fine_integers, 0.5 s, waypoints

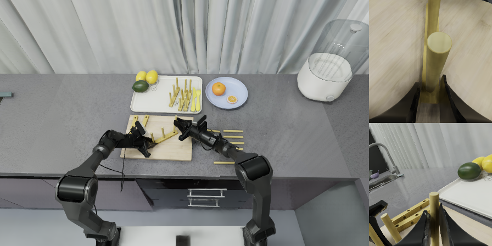R 429 16 106, 55 83 0, 79 -52 -33, 8. L 363 131 34, 35 -58 -73, -86 -51 0, 18. Camera -137 -38 942, 56 2 -83, 0 -100 -3
42872,1580,10580,-16732,-5677,-13904,817,36262,13142,3398,22856,-13021,9037,1757

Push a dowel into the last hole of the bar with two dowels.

42837,1462,8880,-16765,-5616,-13976,0,36260,13138,3403,22853,-13031,9042,0
